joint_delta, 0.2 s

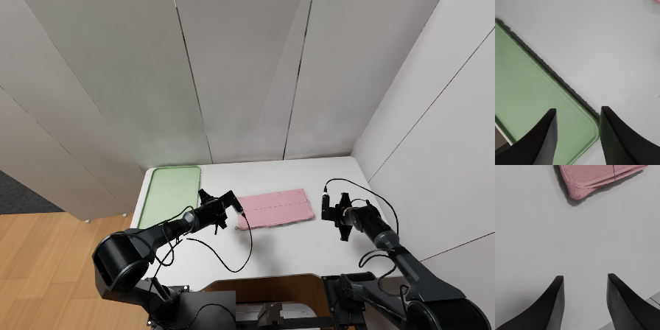R joints 2 63 -31 -13 39 -69, 231 -324 164, 41 -9 -91, 89 -18 42, 33. L joints -45 92 -53 41 51 -16, 295 158 164, 49 20 -85, -69 -51 -52, 33. Camera -88 29 911, 62 -2 -79, -5 -100 -1

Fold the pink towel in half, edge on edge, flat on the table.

R490472509502511514501 L513481504493514487501
